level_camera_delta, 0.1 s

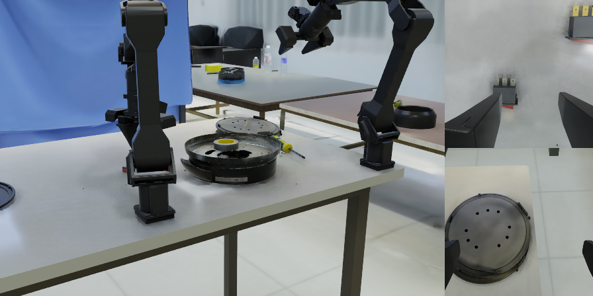R 216 113 1468, -40 67 63, 85 2 52, 86. L -204 322 1132, -1 100 -3, 83 -1 -55, 40. Camera 385, 0 28 96, 100 0 0

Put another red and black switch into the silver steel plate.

R500500500 L467526494501501500499
